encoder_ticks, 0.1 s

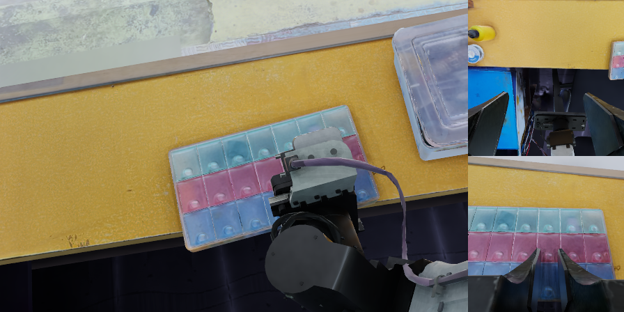R joints 63 93 17 49 53 21, 252 -43 48, 95 11 -28, 12 -99 2, 20. L joints 12 86 111 -86 4 11, 280 303 316, 49 3 -87, 1 -100 -3, 87. Camera 3 -7 712, 39 5 -92, -13 -99 -10
2760,3103,2237,2604,2649,2292,20,2186,3024,3312,1067,2098,2171,87

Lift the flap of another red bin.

2762,3128,2233,2627,2648,2299,21,2186,3024,3312,1067,2098,2171,87
